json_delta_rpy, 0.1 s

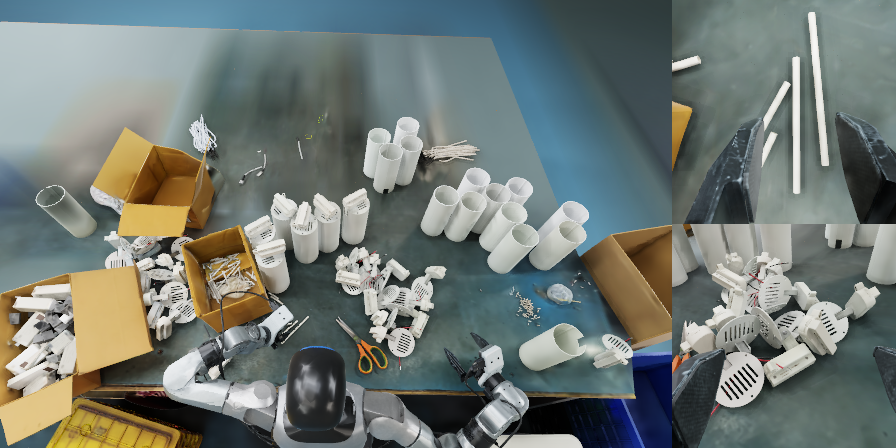R 167 -357 181, 84 46 -29, 46 -88 -6, 82. L 230 125 47, 41 -38 -83, -73 -68 -5, 37. Camera -82 -12 1123, 54 -1 -84, 2 -100 3

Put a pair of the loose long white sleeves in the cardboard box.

{"left": {"position": {"x": -0.3, "y": -0.7, "z": 0.1}}}
